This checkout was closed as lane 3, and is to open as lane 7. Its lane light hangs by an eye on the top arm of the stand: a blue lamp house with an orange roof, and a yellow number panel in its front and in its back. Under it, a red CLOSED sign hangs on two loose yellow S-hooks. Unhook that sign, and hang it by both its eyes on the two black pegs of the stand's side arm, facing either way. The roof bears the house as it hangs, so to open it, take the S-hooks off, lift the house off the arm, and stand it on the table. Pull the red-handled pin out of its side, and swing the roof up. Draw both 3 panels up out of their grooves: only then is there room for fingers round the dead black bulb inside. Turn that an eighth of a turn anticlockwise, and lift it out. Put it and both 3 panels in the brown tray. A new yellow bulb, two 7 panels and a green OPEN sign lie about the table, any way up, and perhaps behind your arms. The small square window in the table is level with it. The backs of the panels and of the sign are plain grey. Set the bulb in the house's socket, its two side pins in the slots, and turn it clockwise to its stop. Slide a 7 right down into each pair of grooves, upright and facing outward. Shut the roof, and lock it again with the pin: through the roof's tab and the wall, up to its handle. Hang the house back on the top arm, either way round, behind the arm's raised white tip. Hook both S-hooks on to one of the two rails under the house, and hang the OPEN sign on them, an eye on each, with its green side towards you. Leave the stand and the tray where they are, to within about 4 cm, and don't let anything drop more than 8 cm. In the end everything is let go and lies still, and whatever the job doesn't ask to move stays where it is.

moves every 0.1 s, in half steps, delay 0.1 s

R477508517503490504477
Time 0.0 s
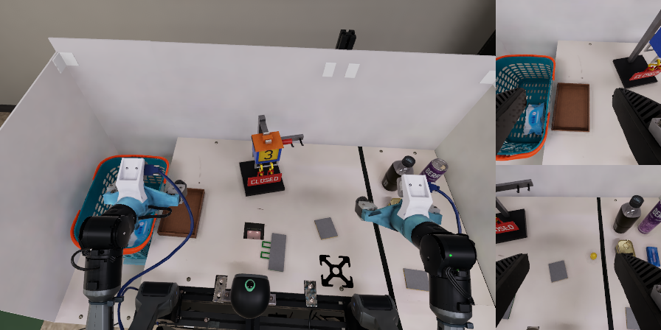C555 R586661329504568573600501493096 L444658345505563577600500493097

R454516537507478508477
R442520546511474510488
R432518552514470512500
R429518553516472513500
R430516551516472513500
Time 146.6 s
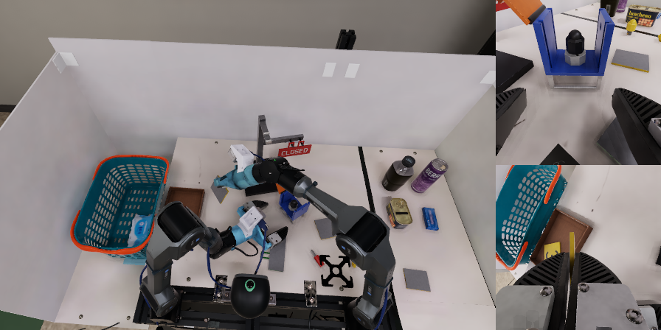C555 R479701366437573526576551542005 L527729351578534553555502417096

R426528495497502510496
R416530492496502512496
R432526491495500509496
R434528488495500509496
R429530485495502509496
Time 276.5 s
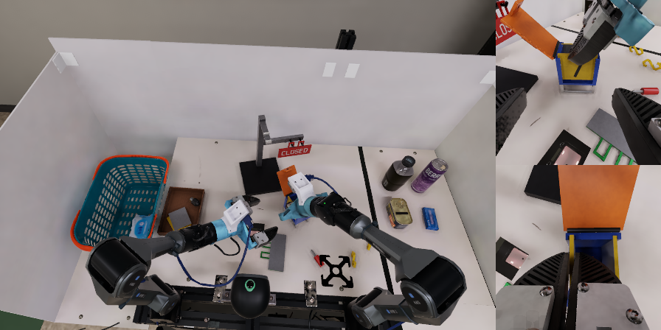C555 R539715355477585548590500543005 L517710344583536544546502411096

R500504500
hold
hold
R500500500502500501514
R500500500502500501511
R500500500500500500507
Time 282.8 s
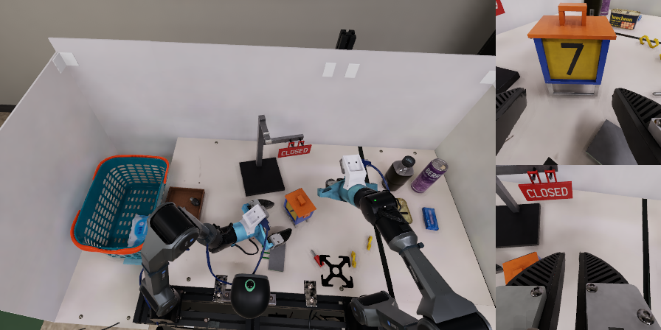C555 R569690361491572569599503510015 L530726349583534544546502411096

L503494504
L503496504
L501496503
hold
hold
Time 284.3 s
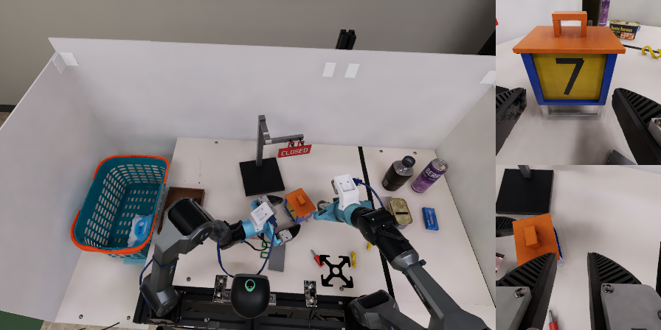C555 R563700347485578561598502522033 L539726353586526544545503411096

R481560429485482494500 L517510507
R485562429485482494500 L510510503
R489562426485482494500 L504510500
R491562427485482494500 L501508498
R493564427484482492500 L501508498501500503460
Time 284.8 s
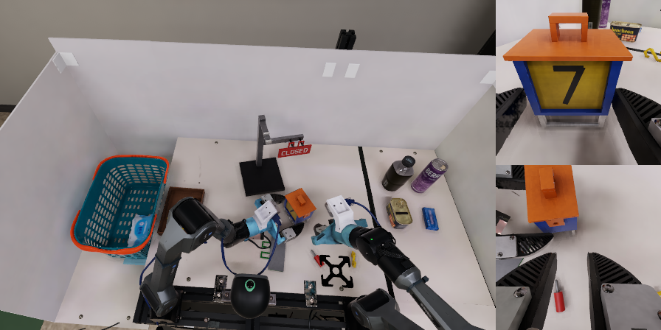C555 R561711333481583552594501533033 L542726354586525544545503411096

R498564427484482492500 L501506498501500503460
R501560430486484493500 L501506498501498503460
R504544450489488494500 L501506498499498502460
R504538459489490494500 L501506498499500502460
R503536463491490495500 L501506498499500502460
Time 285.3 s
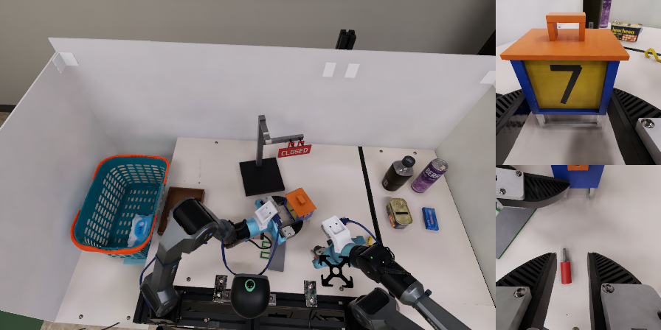C555 R560720321479588543590500543033 L542726354586525545545503411080

R504536462491490495500 L498506499
R505534464491492495500 L500506500
R504528471491494495500 L500504500
R504524475493494496500 L498504499
R503522477495494497500 L499504497
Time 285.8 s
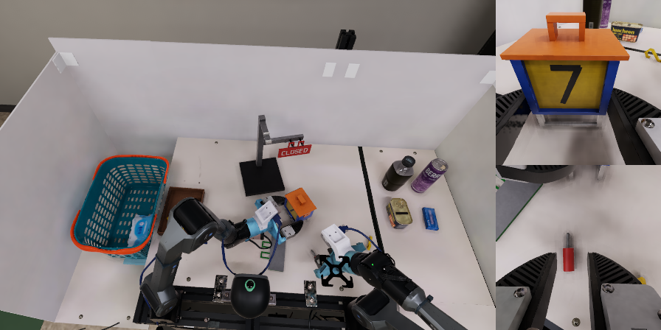C555 R561725316479589540588500547033 L542726354586525545545503411080

R503522477495494497500 L498504499
R503522477493494496500 L498504499
R503522477493496496500
R503518481495496497500
R503514486
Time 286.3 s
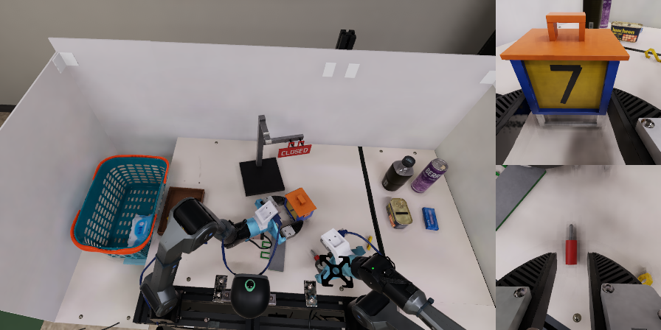C555 R561727313478590537587500550033 L542726354586525545545503411080

R503510490
R502510492
R504510493
R505510491
R502508492
R501506494
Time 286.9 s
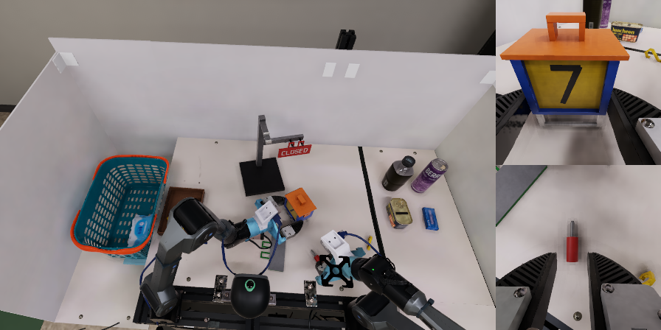C555 R561728312478591537587500550033 L542726354586525545545503411080

hold
hold
hold
R496514507
R493524512500504500500
R491524513
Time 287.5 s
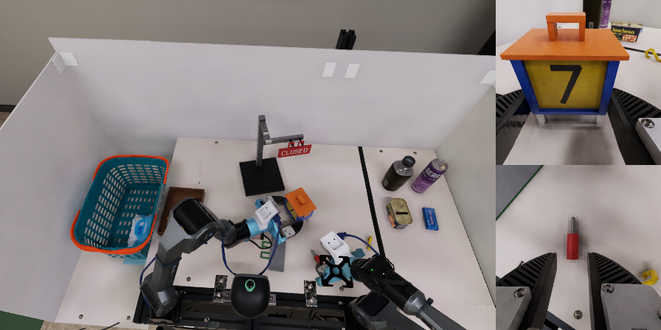C555 R561730312479591535586501550033 L542726354586525545545503411080

R491520518
R491516518
R492516519
R493514517
R493512517
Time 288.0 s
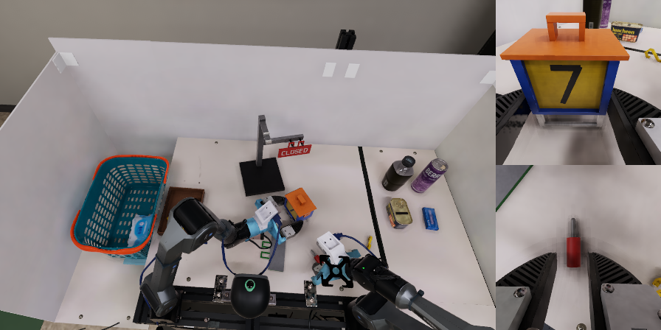C555 R560734313479592535587501548033 L542726354586525545545503411080

R492512516
R494512515
R496506512
R497502510
R498500508504500500466
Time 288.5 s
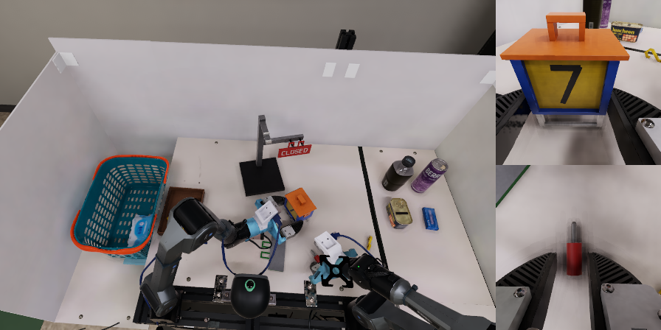C555 R559737314479591535587501549033 L542726354586525545545503411080

R498500508504500500466
R498500508504500500481
R499498506503498499484
R499498506502498501484
R498500504502498501484
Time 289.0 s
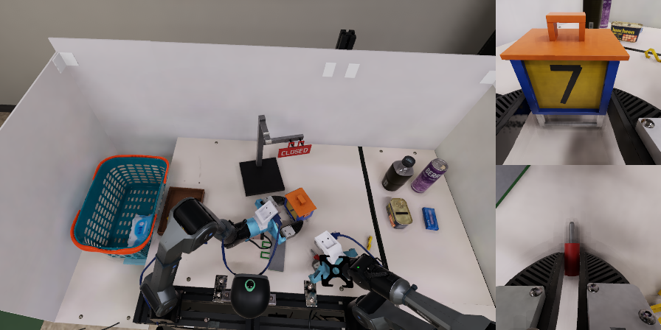C555 R559737315479591536588501548016 L542726354586525545545503411080

hold
hold
hold
hold
R500478500
R499456502
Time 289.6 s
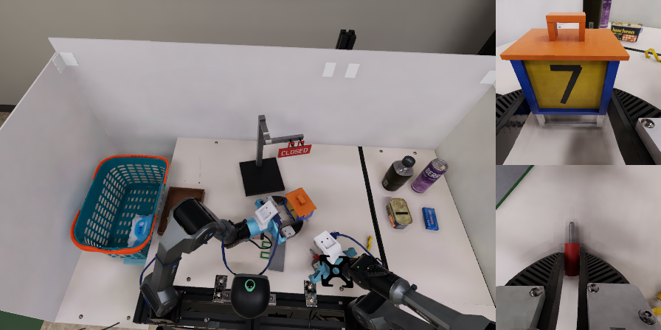C555 R559737315479591537587500550016 L542726354586525545545503411080

R499430520499504497490
R496410538501506498490
R494406554503508499490
R495412561503508499490
R499440554501506498490
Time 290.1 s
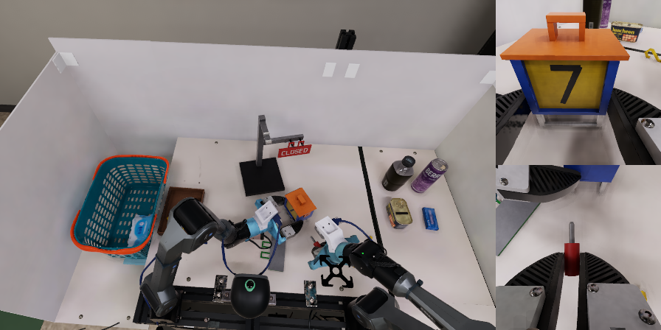C555 R557722323480590539589500546016 L542726354586525545545503411080

R501466541
R503482529499504497490
R502488522
R503492515
R501492514
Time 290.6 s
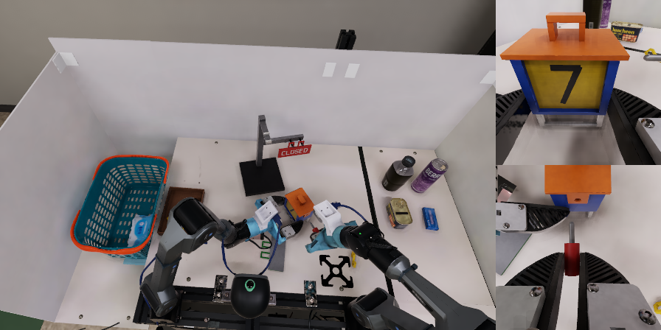C555 R557716330482590539590500543016 L542726354586525545545503411080

R499492515
R495492518
R494492520
R496492516
R498492512
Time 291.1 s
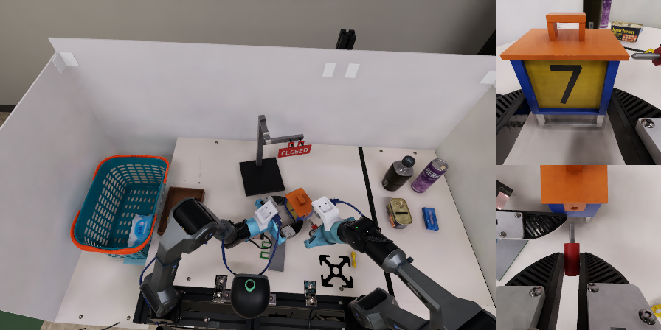C555 R556716333483591538590499543016 L542726354586525545545503411080

R497490510
R498490508
R498490508
R499492506
R499494506
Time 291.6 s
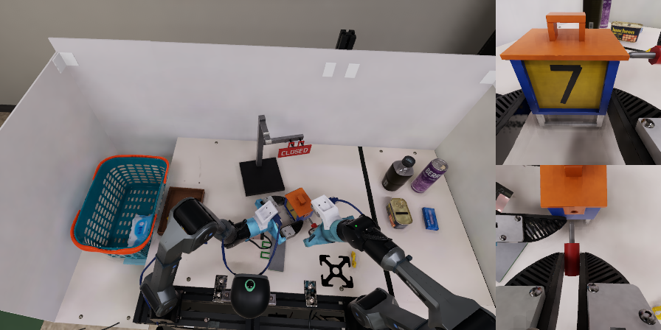C555 R556716334483591538590499543016 L542726354586525545545503411080

R498496504
hold
hold
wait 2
R500504504
R500508509
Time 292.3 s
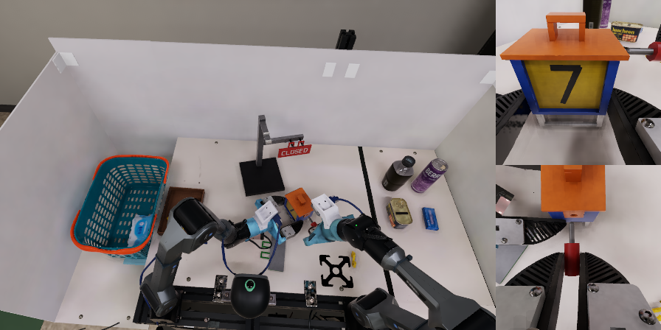C555 R556715334483590539590499543016 L542726354586525545545503411080

R502508510
R502504505
hold
hold
hold
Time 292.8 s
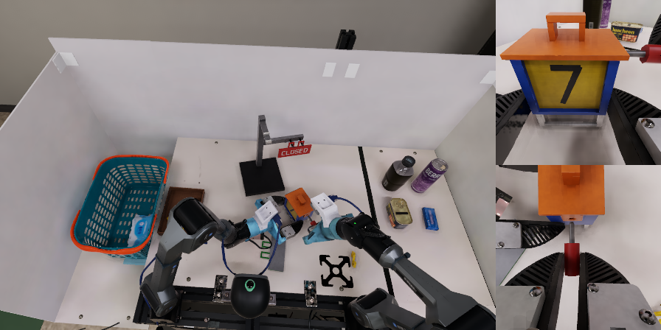C555 R556716335482590539590499543016 L542726354586525545545503411080

R501502503
R500502504
R499500506
R498500508
R498500508
R496500507
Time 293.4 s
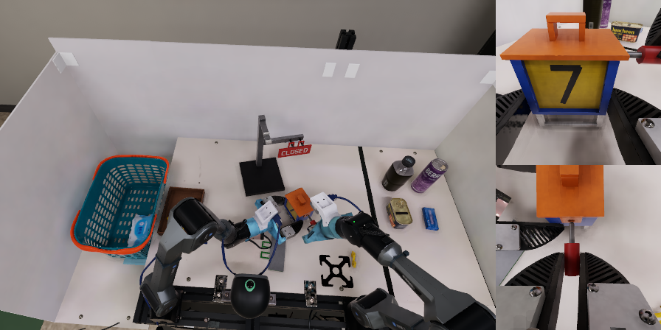C555 R556716336483591539590499543016 L542726354586525545545503411080

R497500505
R498500504
hold
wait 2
R497498505
R495496509
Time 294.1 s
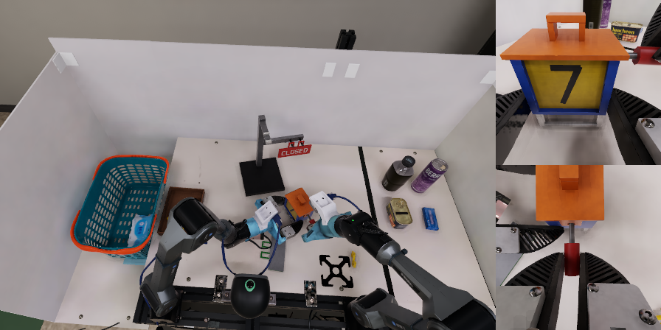C555 R555717337483590539590499543016 L542726354586525545545503411080

R493496512
R493494514501500503490
R492496516
R491496518
R492496516
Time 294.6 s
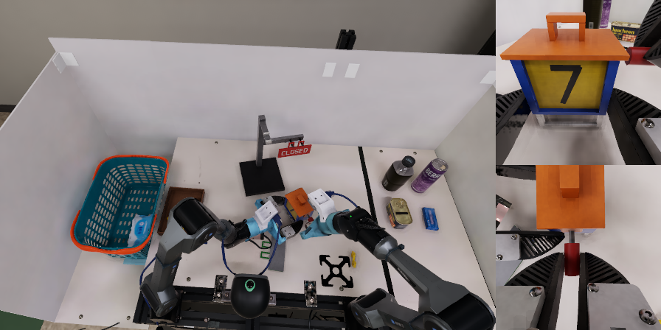C555 R554717339482591538590500543016 L542726354586525545545503411080

R493496517
R493496517
R493496514
R494496511
R497496505
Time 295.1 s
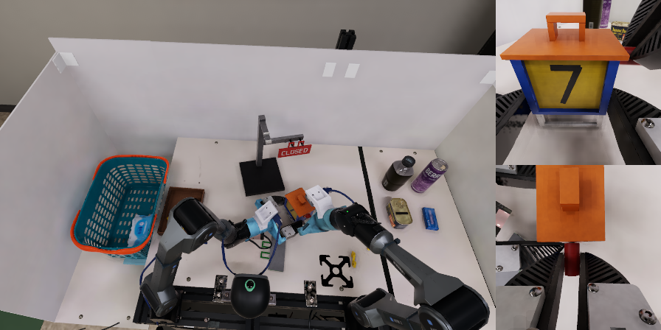C555 R553717342482591538590500543016 L542726355586525545545503411080

R498496504
R497496505
R497496505
R498496504
R498496504
R498496504
R498496504
R498496504
R498498504
R498498504
R498498504
R498498504
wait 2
R499498502502500501516
R499498502503500499516
R500498500503500499513
R504508488
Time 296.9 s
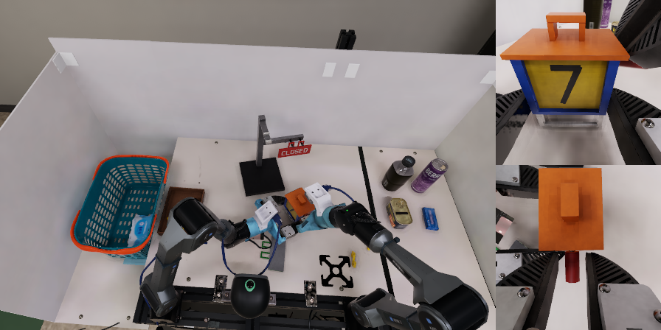C555 R552715344481589541591500542030 L542726355586525545546503411080

R507512486493500496500
R507512486495500497500
R507510486495500497500
R507510488
R505504491
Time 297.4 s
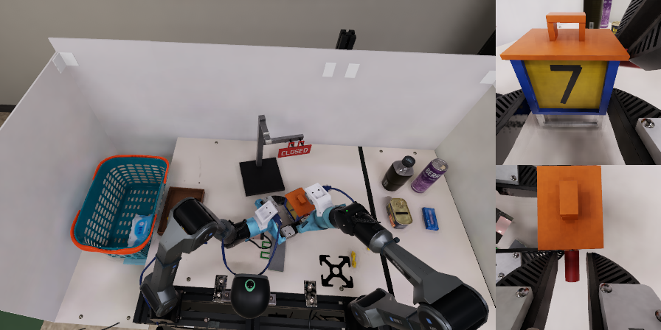C555 R552716344481590540591500542031 L542726355586525545546503411080

R502502496
hold
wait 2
R507472488
R510446476
R510442476
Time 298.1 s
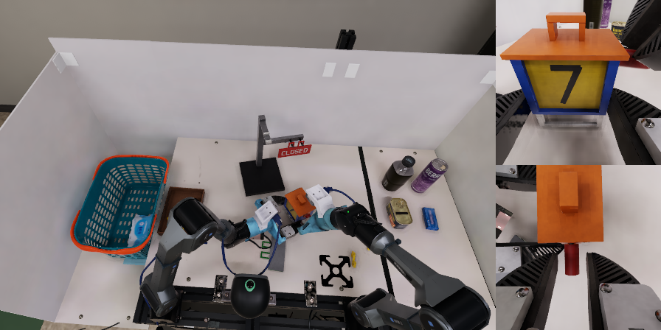C555 R553715341482590539591500542031 L542726355586525545546503411080

R510446494506504505540
R509450509512508511540 L500498500
R511458535522516518540 L500490500
R512464554529522527532 L501482498
R518466568535526528519 L502470501
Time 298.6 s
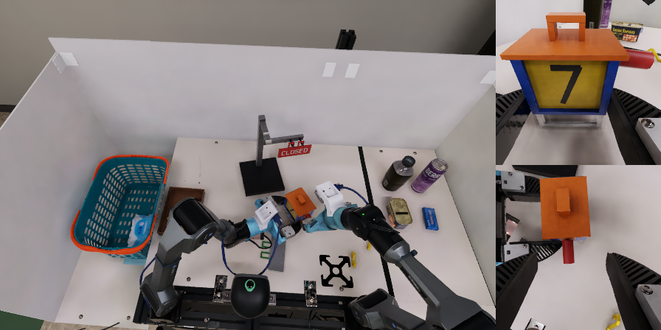C555 R556705341480586546593502537083 L542726355586526545546503411080

R526468570538528527507 L504460505504498497490
R534464565535528523500 L518448530511490492490
R537464558534526520500 L534434552518484487490
R532466546528522515500 L537428558522482484490
R537466542527522512500 L541416572525476479490
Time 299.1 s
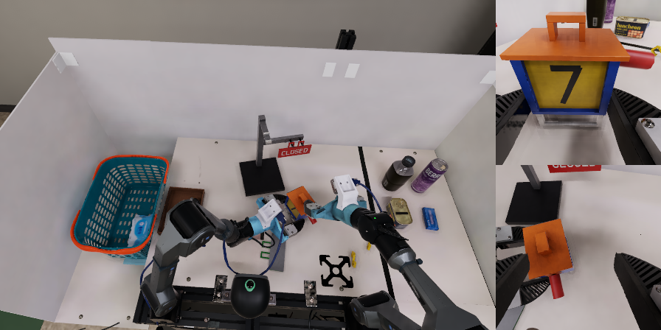C555 R561701353478571567597511521096 L543726357583530548548506413080

R544464541527524512500 L547404579527470474490
R546466538527524512500 L548398577528470472490
R554462535530526511500 L549386578529466470490
R565458534534530509500 L552374582531460467490
R554464526528524508500 L542378567528468467490
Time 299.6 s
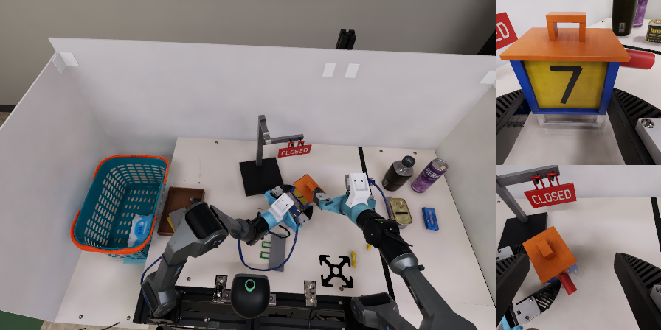C555 R570697359485557581598516507096 L551724369573524564563515423080

R562462524529526506500 L537382558524464467490
R573458520531530505500 L536386555521458468490
R561464516525526504500 L530392545519464472490
R561458514529526504500 L530406534512460473490
R561454512533528506500 L532418526507454474490
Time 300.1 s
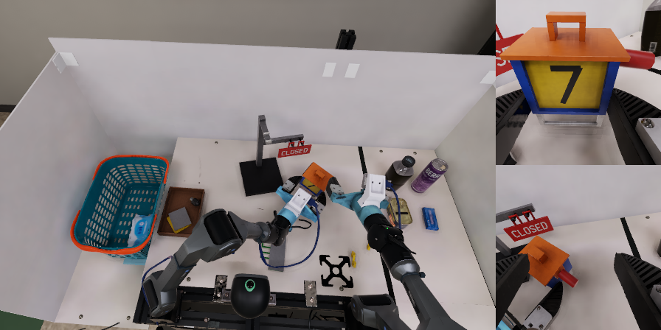C555 R581691363498543590598519493096 L560720377558517580578517439080

R567452510537534508500 L540440505497452476490
R567454506537538508500 L540458485488454480490
R553466503527530505500 L524454488493466483490
R552480496520530501500 L515460488494474486490
R548492491512528499500 L509460491497476485490
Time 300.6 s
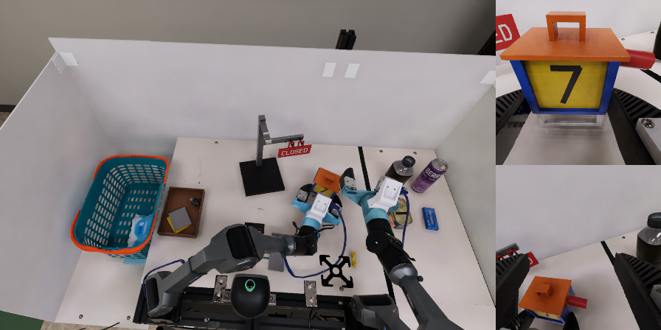C555 R591685364516524596594527478096 L570724373540525588590510457080

R547498488508526497500 L508460493497478485490
R544500489505524498500 L509460491499480486490
R531500493504518497500 L502458496501486489490
R519500499502510496500 L498466504505488491490
R512502499501506498500 L494474508506490492490
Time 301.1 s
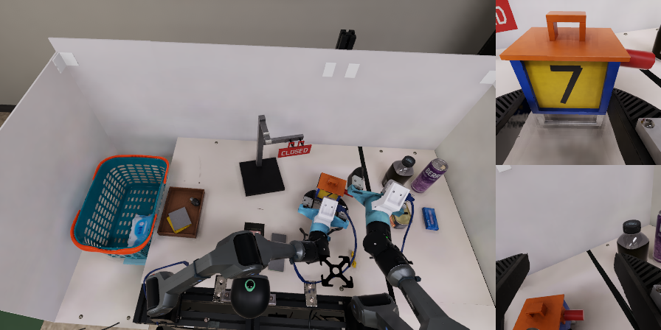C555 R598684362529518594590529467096 L573726370534530589593504463080

R508504502 L493480510506490492490
R508502502 L493484510506492492490
R508500502 L493488510506492492490
R505500503 L494492511505492494490
L494496511506494497490
